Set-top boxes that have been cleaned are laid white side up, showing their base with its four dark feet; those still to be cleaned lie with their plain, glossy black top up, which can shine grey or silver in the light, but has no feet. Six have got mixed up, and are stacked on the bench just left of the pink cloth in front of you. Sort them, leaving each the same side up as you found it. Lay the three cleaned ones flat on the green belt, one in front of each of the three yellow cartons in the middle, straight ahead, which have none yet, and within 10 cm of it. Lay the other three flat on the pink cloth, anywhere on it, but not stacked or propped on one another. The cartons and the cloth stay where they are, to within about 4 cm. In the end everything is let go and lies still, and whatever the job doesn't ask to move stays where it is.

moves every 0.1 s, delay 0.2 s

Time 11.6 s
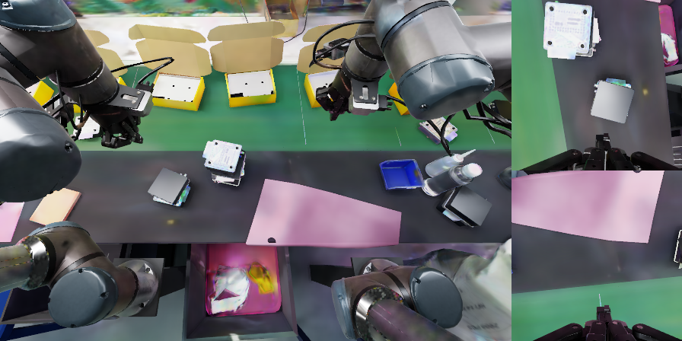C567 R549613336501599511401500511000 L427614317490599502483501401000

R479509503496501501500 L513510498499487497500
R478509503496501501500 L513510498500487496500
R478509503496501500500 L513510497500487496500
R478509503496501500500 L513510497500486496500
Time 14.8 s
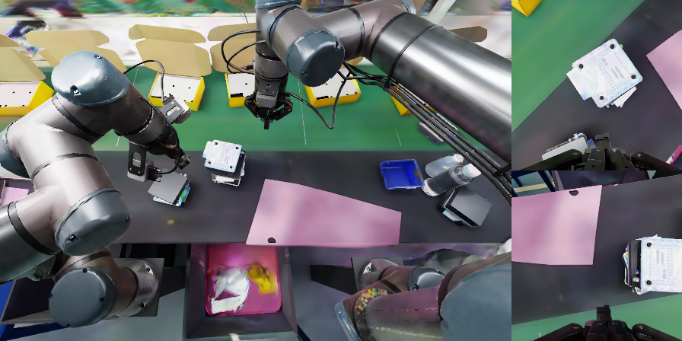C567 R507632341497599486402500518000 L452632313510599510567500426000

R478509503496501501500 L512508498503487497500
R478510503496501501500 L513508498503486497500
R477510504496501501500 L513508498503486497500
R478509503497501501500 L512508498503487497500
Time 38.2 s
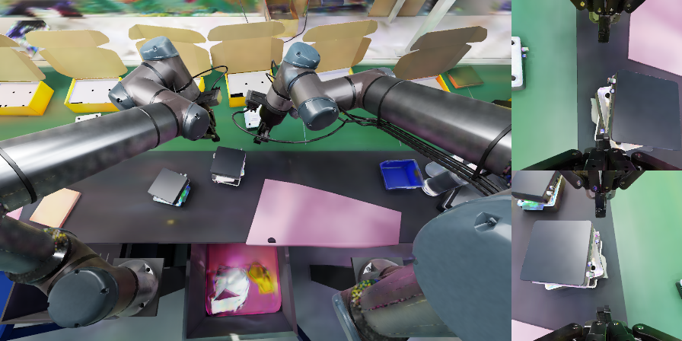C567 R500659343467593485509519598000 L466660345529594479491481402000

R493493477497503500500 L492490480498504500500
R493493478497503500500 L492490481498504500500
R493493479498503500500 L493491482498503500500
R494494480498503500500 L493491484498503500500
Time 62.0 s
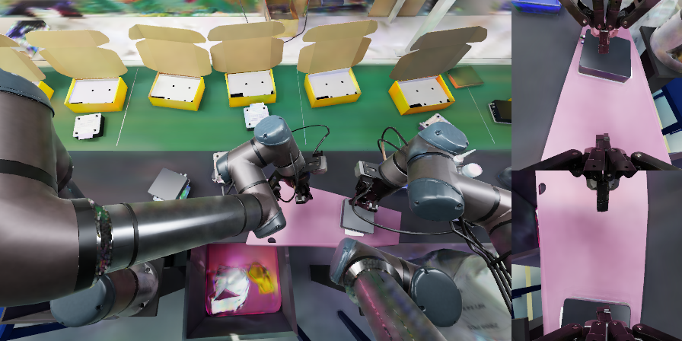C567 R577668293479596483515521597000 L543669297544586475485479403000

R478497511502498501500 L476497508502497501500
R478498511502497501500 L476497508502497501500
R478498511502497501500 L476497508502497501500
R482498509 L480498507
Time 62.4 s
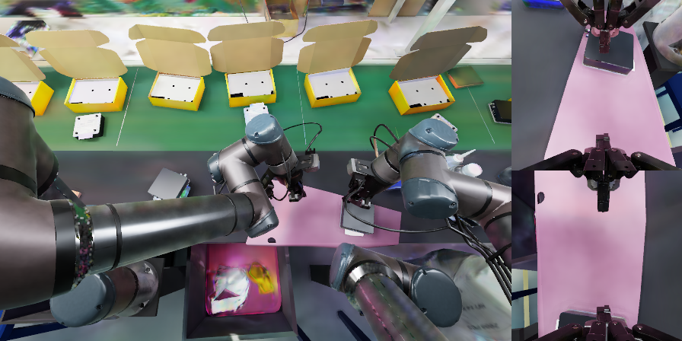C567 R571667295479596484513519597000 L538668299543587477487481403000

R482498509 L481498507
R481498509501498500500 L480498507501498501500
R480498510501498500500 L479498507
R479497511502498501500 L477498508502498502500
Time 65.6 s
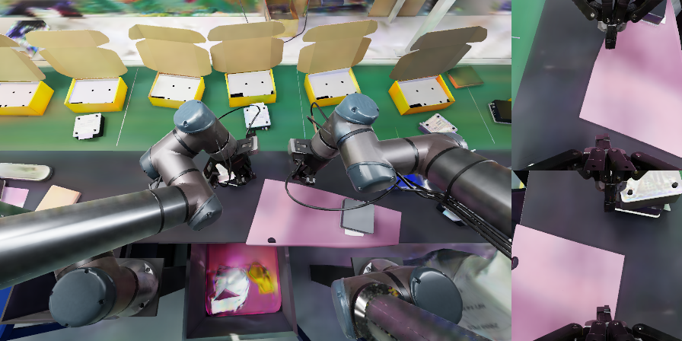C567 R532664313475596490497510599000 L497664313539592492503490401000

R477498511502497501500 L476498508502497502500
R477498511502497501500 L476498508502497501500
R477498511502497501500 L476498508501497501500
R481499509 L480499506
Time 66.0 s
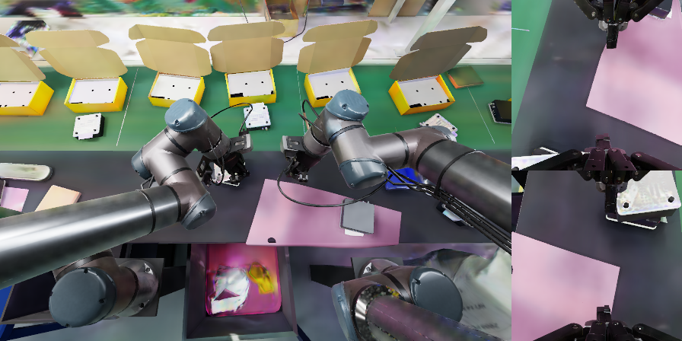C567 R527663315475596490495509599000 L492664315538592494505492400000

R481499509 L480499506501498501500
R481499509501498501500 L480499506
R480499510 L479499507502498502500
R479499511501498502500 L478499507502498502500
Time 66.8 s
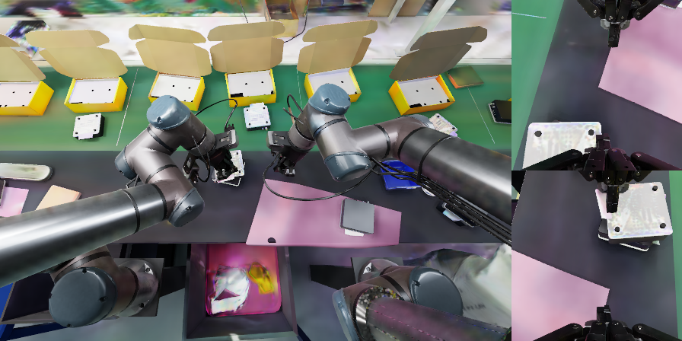C567 R517663319473596491491506599000 L482663318536593498509494401000

R481499510 L481499506
R481499510 L481500506
R481500510501498501500 L480500506501498501500
R479500510 L479500507502498501500
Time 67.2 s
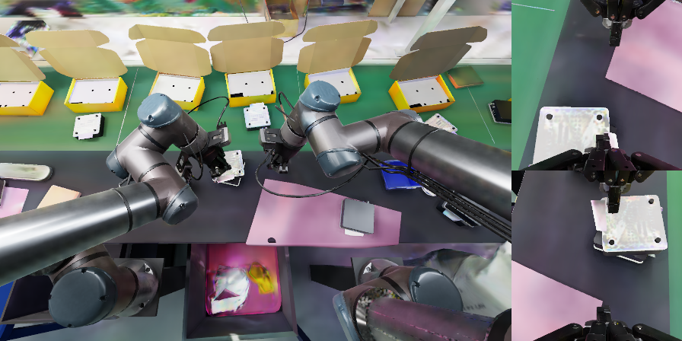C567 R512662322473596492488505599000 L477662320535594500512495401000

R479500510501498501500 L478500507502498502500
R479500510501498501500 L478500507502498502500
R480500510501497501500 L479500506501498502500
R481500509501498501500 L481500506
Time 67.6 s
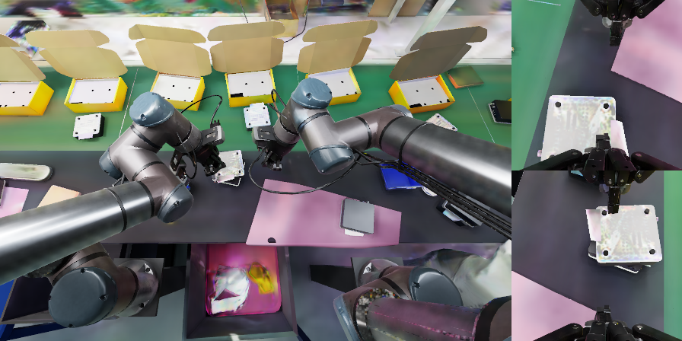C567 R507662324472596492487504599000 L472662322534594501513497401000

R483500508501498501500 L482500505501498501500
R485500508 L484500505
R486500507501498501500 L485500504
R487500507 L487500504501498501500
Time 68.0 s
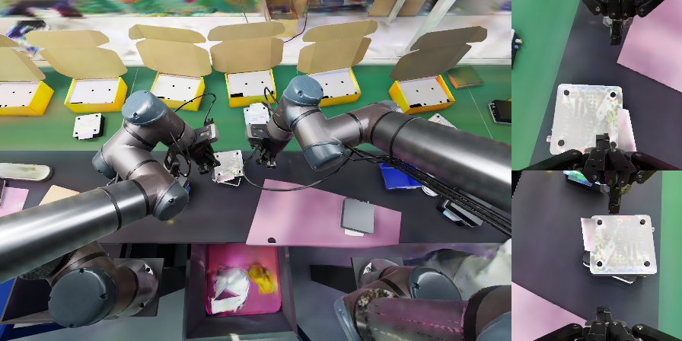C567 R503662326471596493485503599000 L467662323533595503515498401000

R490500505 L490500503
R491501505 L491500502
R492501504 L492501502
R492501504501499501500 L492501502
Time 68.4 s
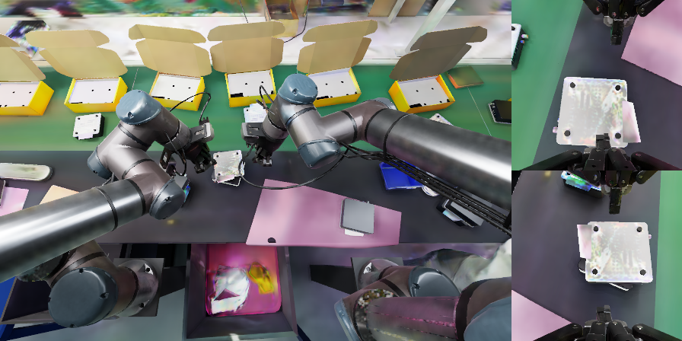C567 R500662327471595493484502599000 L464662324532595504516499401000

R493501504 L492501502
R493501504 L492501502500499501500
R494501504 L493501501
R494500504 L493500501
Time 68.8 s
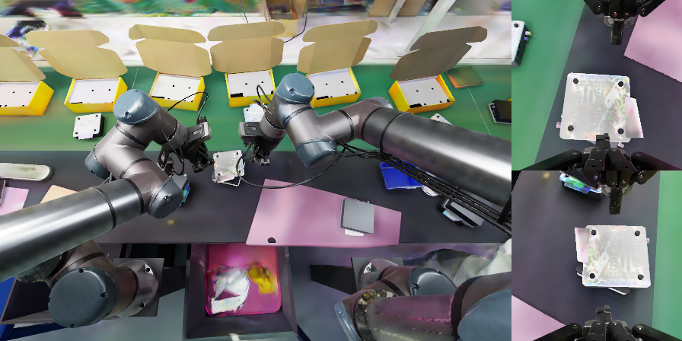C567 R498662328470595493483502599000 L463662325532595504517499401000

R494500503 L494500501
R495500503 L494500501
R495500503 L495501501
R495501503500499500500 L495501501
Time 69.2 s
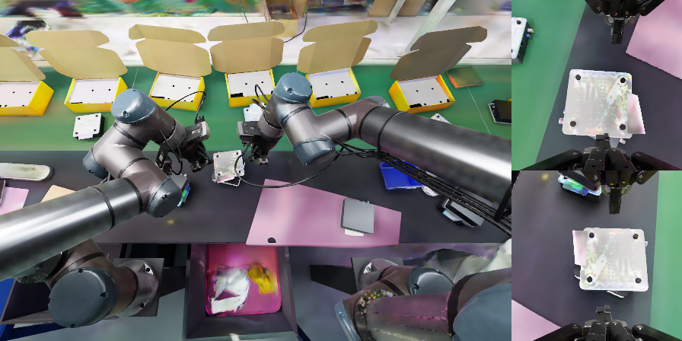C567 R497662328470595494483501598000 L461662325531595504518499402000

R495501503 L496501501501499500500
R496501503 L496501501
R496501502 L496500501
R496501502 L495500501
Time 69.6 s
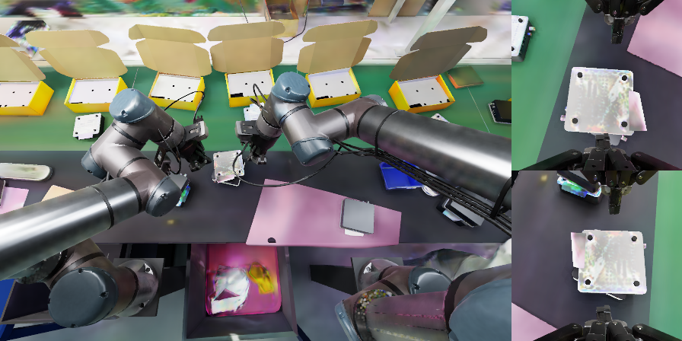C567 R495662329470595494482501598000 L460662326531595505518499402000

R496501502 L495500501
R496501502500499500500 L495500501
R496501502 L496500501
R497501502 L497500500
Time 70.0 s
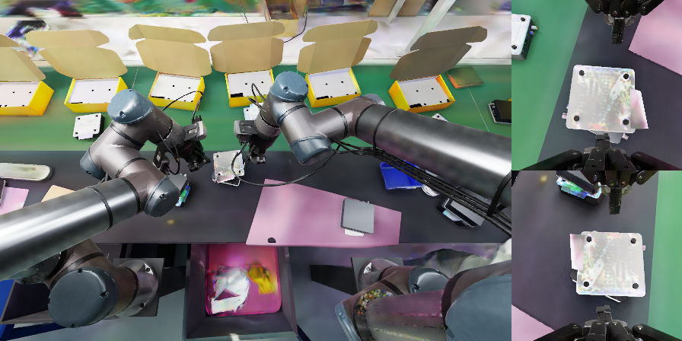C567 R495662329470595493482501598000 L459662326531595505519500402000

R498500501 L498500500
hold
hold
hold
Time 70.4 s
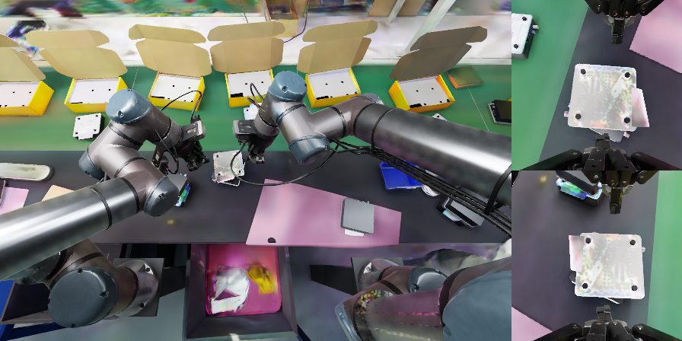C567 R494662330470595493481501598000 L458662326531595506519500402000

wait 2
R499507500500501500500 L500506501
R499512500 L500512502500501501500
R498518501501502501500 L501518503
R499522500501503500500 L501523503500502501500
R499524500500503500500 L501525504500503501500
R499525499500503500500 L501526504500503501500
R499525499500503500500 L500526504500503501500
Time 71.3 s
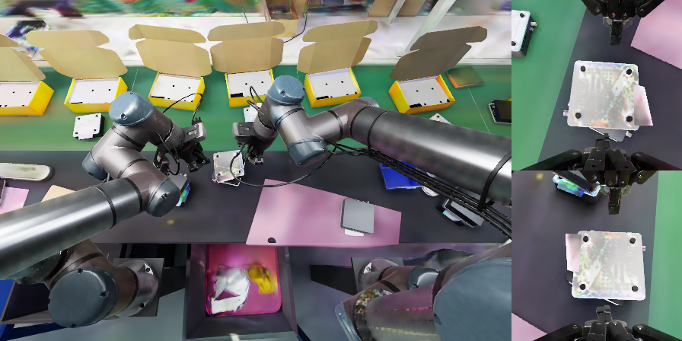C567 R493666330470595494482501598000 L458665327531595506518500402000

R499525499500503500500 L500527504499503500500
R499520499 L500521503
R499519499 L501520502
R499518499 L501520501
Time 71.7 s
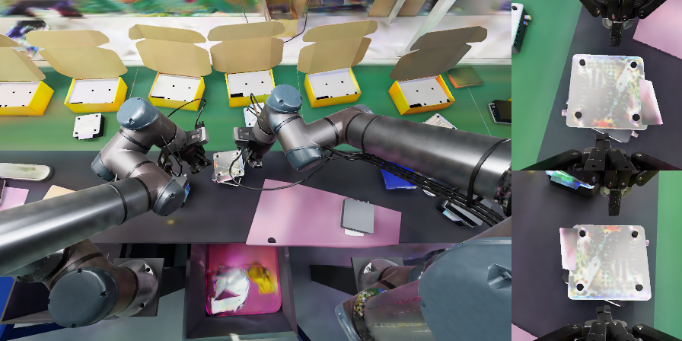C567 R493672330469595495485501599000 L458671328530595505515500401000

R499516499 L502517501
R498513499 L503515501
R496509499 L505511501
R495506499 L506508501
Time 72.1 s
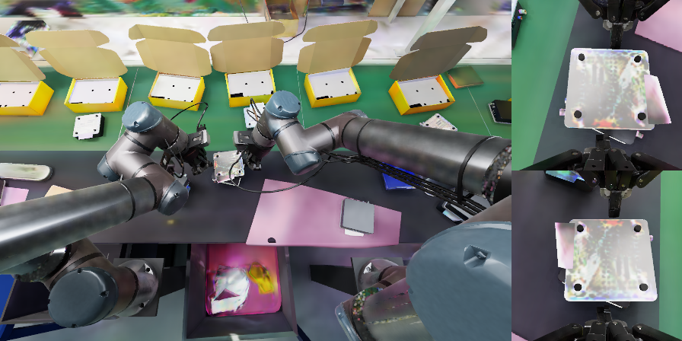C567 R492676330469595495486501599000 L459675328531595504514500401000

R494503499 L507504501
R494500499 L507502501
R494497500 L507499501
R494496500 L507498501
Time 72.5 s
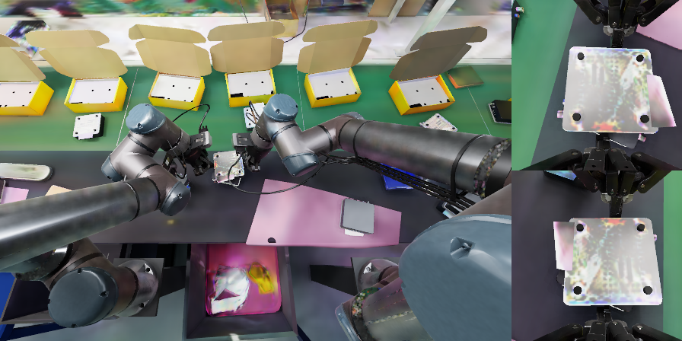C567 R491678330470595495486501599000 L460677328531595504514500401000

R494496500 L507498501
R495496499 L506497501
R496491499 L506492501
R496485499 L505486501
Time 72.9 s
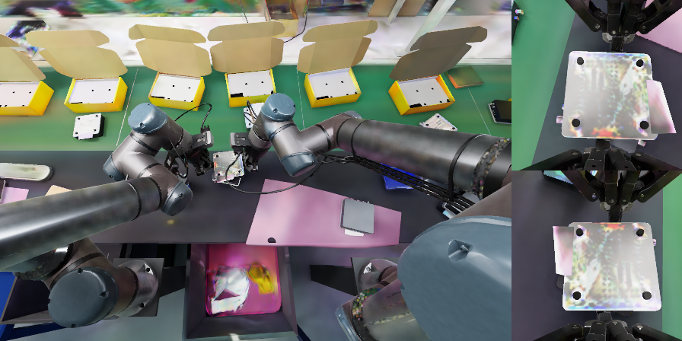C567 R490677330470595495486501599000 L461677328531595504514499401000

R496479499 L505480501
R496474500 L506475502
R496473500 L506473502
R496472500 L506472501
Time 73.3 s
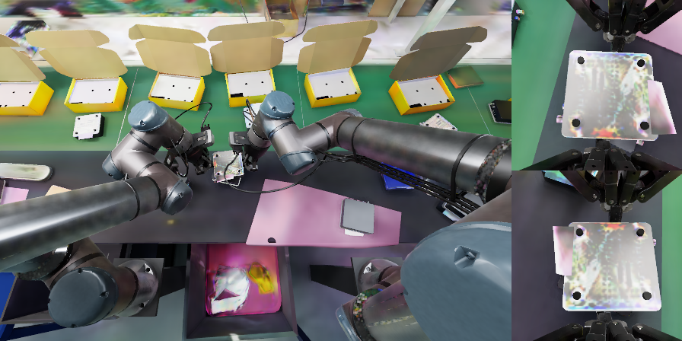C567 R490675329470595495486501599000 L461675328530595503515499401000

R496471500 L506472501
R496474500 L506474501
R496480500 L506480501
R496486500 L506486501
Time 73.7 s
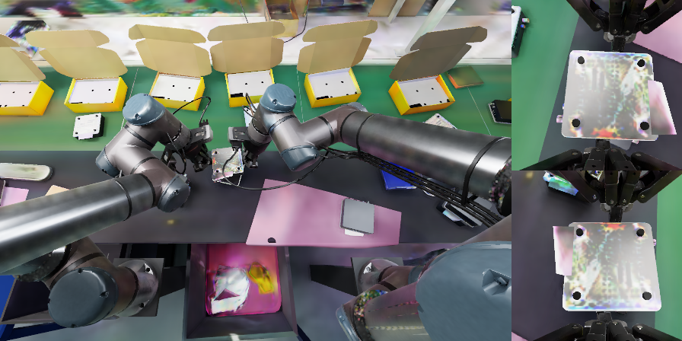C567 R490669329471595495486501599000 L461669328529596503515499401000

R496490500 L506491501
R496493500 L506493501
R496495500 L506495501
R496495500 L506495501
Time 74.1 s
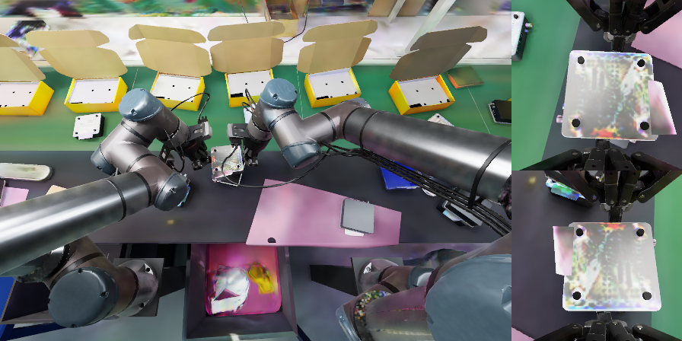C567 R490666329471595495486501599000 L461666328529596503515499401000

R496496500 L506496501
R496496500 L506496501
R496496500 L506496501
R496496500 L506496501
R496496500 L506496501
R496496500 L506496501
R496496500 L506496501
R496496500 L506496501
R492496503501501502500 L501496505
R487496506 L497496509501502499500
R483496510501502502500 L492497513
R479498512501502502500 L489498515501503499500
R477499513500502502500 L487500516500503499500
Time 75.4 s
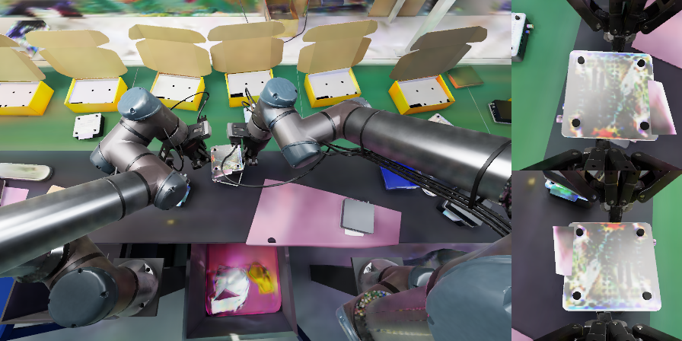C567 R489666330470595495487501599000 L460666329530595504514500401000

R477499513500502502500 L487500517500503499500
R477499514500502502500 L487500517500503499500
R477498514500503502500 L487500517500503499500
R480498511 L490500514
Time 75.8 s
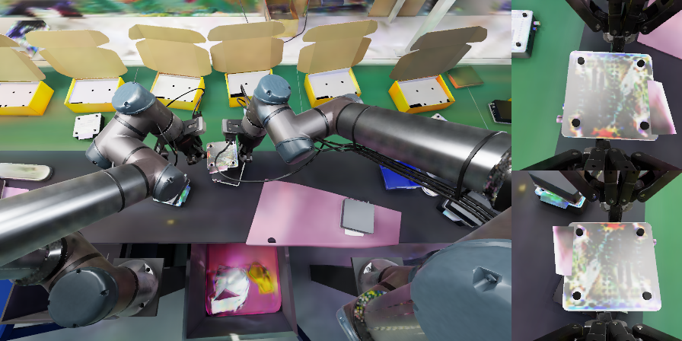C567 R485666333470595496488501599000 L456666333530595504512500401000

R480499511501502502500 L490500514
R480499511 L490501514500503499500
R479500512501502502500 L489501515500503499500
R478500513500502502500 L488502516500503499500
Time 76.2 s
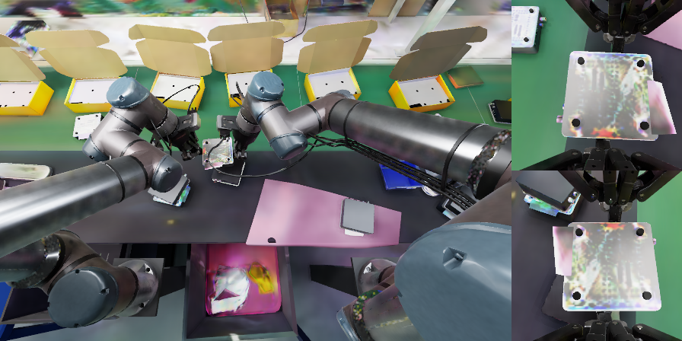C567 R481666336469595496491501600000 L452666336530595503511500401000

R477500514500502502500 L487502516500503499500
R477500514500502502500 L486502517499503499500
R476500514500502502500 L486503517499503499500
R476500514500502502500 L486503517499503499500
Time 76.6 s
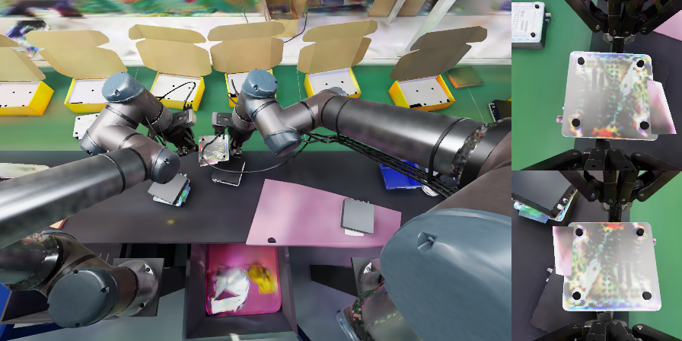C567 R477667339468595497492501600000 L448666340530595503509500400000

R480500511501502502500 L490503513499503499500
R480500511501502502500 L490503513500503499500
R480500511501502502500 L490503514500503499500
R479500512501502502500 L489503515500503499500
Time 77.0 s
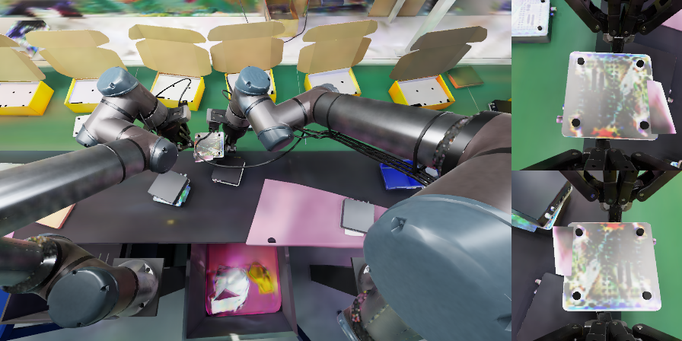C567 R473668342468595497494501600000 L444667344530595502506500400000

R478500513501502502500 L488503516500503499500
R477501514501502502500 L487504516500503499500
R477501514501502502500 L486504516499503499500
R476501514500502502500 L486504516499503499500
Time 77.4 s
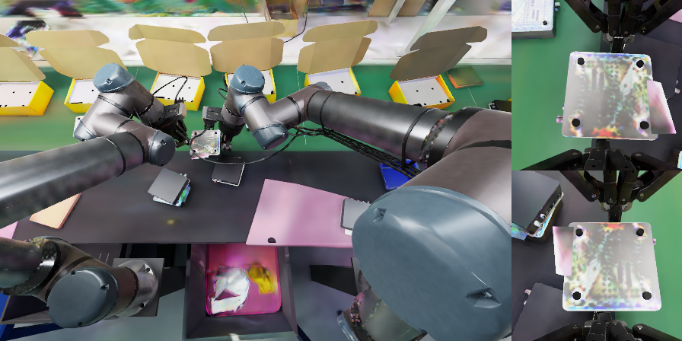C567 R469668345467594498496501600000 L440667347530595502504500400000

R477501515500502502500 L486504516499503499500
R480500512500502502500 L490504513
R480500512500502502500 L490504513
R480500511501502502500 L490504514500503499500
